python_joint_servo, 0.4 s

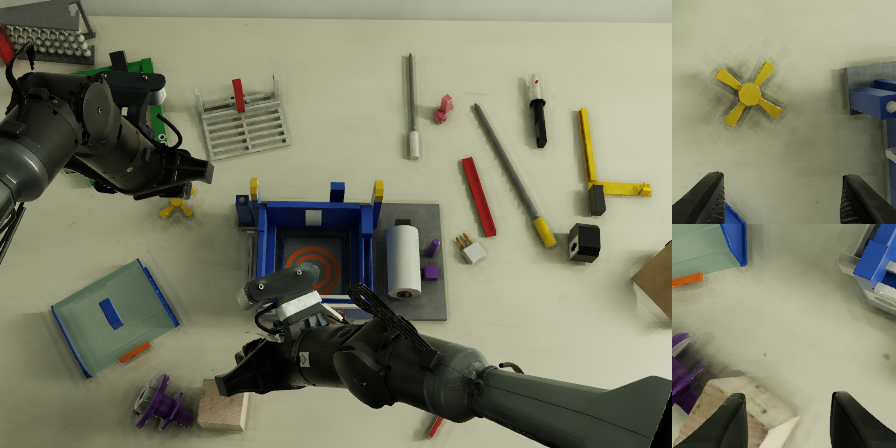R joints 61 99 -52 22 15 15, 190 59 88, 20 52 -83, 46 -80 -39, 37. L joints -15 105 -78 -10 57 0, 376 179 133, 17 -17 -97, -13 -98 15, 52. Camera 3 2 849, 42 -3 -91, 0 -100 4
right.servo_j([1.064, 1.728, -0.900, 0.384, 0.262, 0.255])
right.gripper.move(0.037)
left.servo_j([-0.266, 1.833, -1.362, -0.181, 0.996, -0.003])
left.gripper.move(0.052)

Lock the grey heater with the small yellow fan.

right.servo_j([1.104, 1.692, -0.785, 0.502, 0.036, 0.067])
right.gripper.move(0.049)
left.servo_j([-0.338, 2.014, -1.479, 0.012, 0.996, -0.316])
left.gripper.move(0.051)
